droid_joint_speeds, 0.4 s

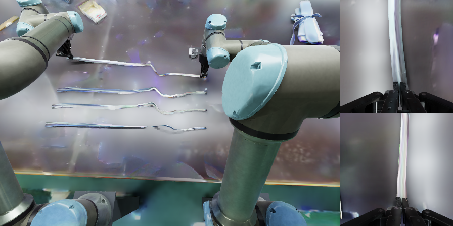R joints 90 -55 93 -128 -90 97, 648 -163 15, -1 0 -100, 99 -11 -1, 4. L joints 99 -42 65 -114 -90 -76, 747 552 37, 0 0 -100, -100 7 0, 4. Camera 81 7 765, 42 0 -91, 1 -100 0

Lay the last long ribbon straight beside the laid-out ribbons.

[0.00, -0.05, 0.06, -0.01, 0.00, -0.18, 1.00, 0.06, -0.31, 0.66, -0.34, 0.00, 0.00, 1.00]
